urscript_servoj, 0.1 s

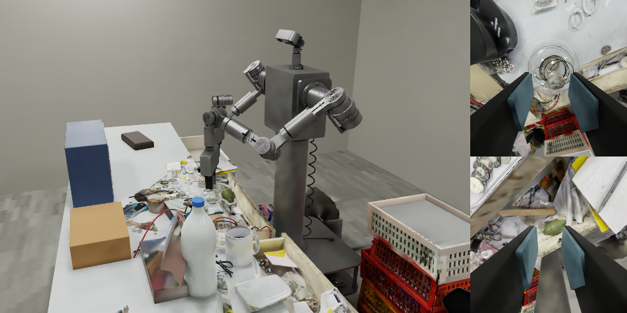R joints 142 -86 30 105 55 -120 -60, 312 -226 63, 0 0 -100, -62 -78 0, 25. L joints -138 -105 143 -69 -31 109 -28, 456 155 82, -1 0 -100, -50 -87 0, 39. Camera 905 1675 780, -32 -88 -34, -94 34 0
servoj([2.4828, -1.4995, 0.5156, 1.8351, 0.9617, -2.0960, -1.0557]) # right
rq_move(179) # right
servoj([-2.4149, -1.8288, 2.4876, -1.1967, -0.5444, 1.8983, -0.4968]) # left
rq_move(132) # left

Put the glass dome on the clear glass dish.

servoj([2.4809, -1.5033, 0.5123, 1.8364, 0.9593, -2.0927, -1.0563]) # right
rq_move(180) # right
servoj([-2.4231, -1.7839, 2.4537, -1.3543, -0.5821, 2.0231, -0.5341]) # left
rq_move(130) # left
